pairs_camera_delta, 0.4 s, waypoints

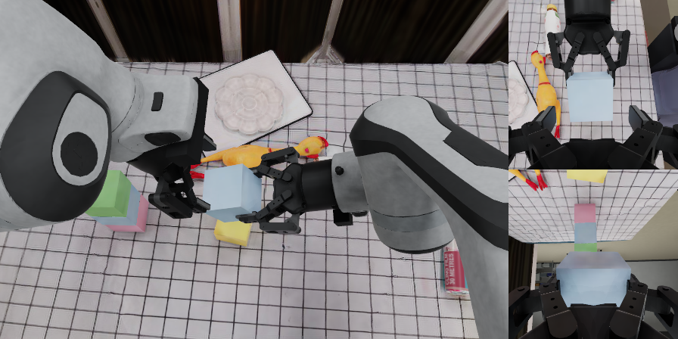R -14 43 622, -90 15 42, -3 92 -39, 61. L -69 10 540, 41 37 83, -5 92 -38, 85. Camera 857, 1 -36 -93

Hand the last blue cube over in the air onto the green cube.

R: position x=-2 y=-6 z=-5 rotation rx=+1.3 ry=-1.8 rz=+0.4 grip=-40 | L: position x=-1 y=+0 z=+11 rotation rx=+0.7 ry=-0.5 rz=-1.5
